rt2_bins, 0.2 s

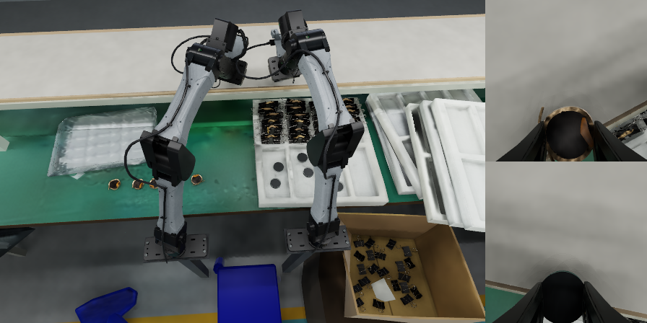R 467 -131 294, 51 11 -85, 22 -98 0, 34. L 467 8 307, 60 -29 -75, -43 -90 0, 40. Camera -190 24 918, 48 -3 -88, -6 -100 0

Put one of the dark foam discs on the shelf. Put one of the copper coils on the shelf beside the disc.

0 135 130 121 128 129 128 178 134 125 120 129 130 128 163
